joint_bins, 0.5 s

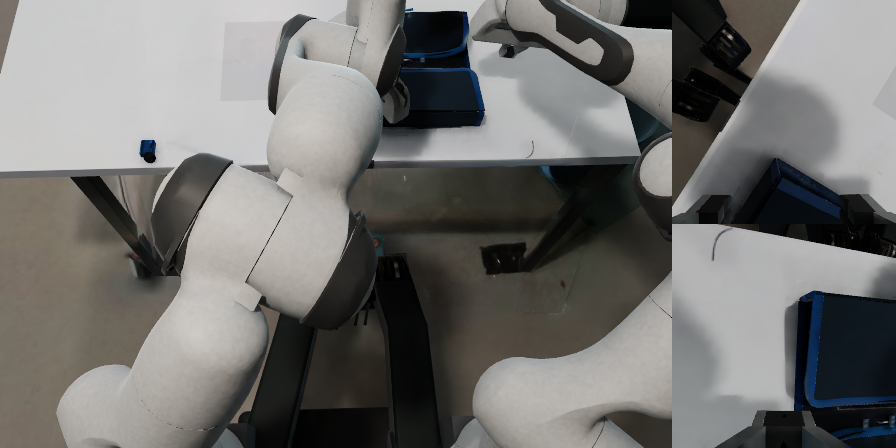R joints -44 53 50 -80 -29 118 -130, 721 -329 118, 3 21 -98, -3 98 21, 0. L joints -51 36 30 -95 -19 130 -92, 628 -49 124, 8 1 -100, 85 53 7, 59. Camera -18 29 986, 40 -1 -91, -3 -100 0

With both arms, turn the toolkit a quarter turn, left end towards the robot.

128 128 127 128 129 128 128 0 128 127 128 127 128 128 128 197
